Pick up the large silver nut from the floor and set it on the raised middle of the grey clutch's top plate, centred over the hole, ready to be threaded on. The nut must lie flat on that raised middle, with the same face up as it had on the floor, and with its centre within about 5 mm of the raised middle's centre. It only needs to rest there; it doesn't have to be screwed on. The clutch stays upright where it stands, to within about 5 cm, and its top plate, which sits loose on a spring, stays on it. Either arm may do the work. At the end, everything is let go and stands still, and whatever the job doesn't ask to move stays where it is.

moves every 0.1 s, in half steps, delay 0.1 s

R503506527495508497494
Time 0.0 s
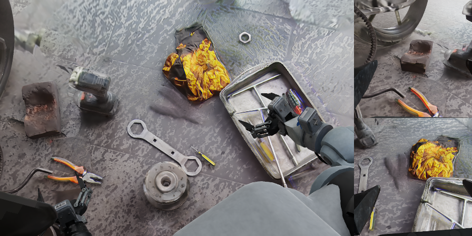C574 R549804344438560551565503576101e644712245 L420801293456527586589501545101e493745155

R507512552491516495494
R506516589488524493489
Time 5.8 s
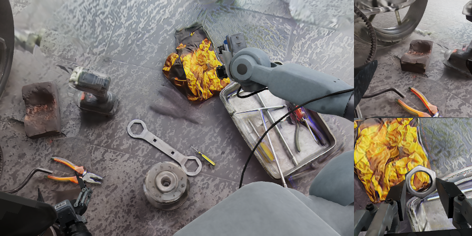C574 R537828377491594533596499529038e619727312 L420801293456527586589501545101e493745155

R426460381501472503490
R432466377501472503490
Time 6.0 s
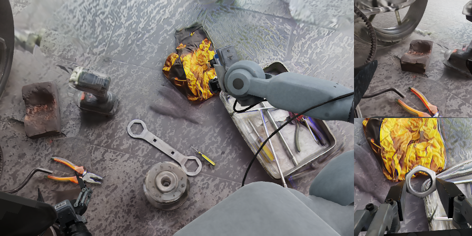C574 R530824366488594532592499538038e621726313 L420801293456527586589501545101e493745155

R427470374498472503490e495502504
R431470376499474502490e485506510
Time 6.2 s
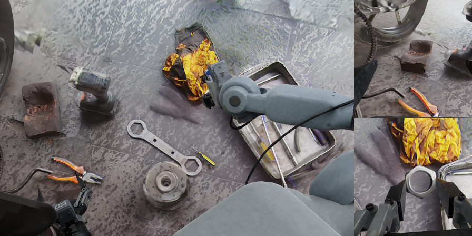C574 R524822354485594531588499547038e621726312 L420801293456527586589501545101e493745155

R428472377499474502490
R429476375498472503490
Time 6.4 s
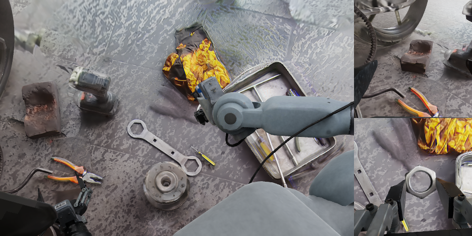C574 R518819342483594529584499554038e619727312 L420801293456527586589501545101e493745155

R429480375498472503490
R433484376499474502490e456532504
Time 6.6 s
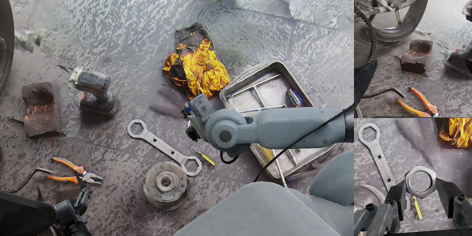C574 R512817330480594527578499562038e616731312 L420801293456527586589501545101e493745155

R433490373499474502490e448534507
R431492379501472503490
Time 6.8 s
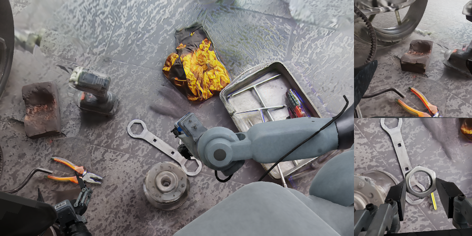C574 R504816315477594525571499570038e610736311 L420801293456527586589501545101e493745155

R441498391498482503490
R451504405499494502490
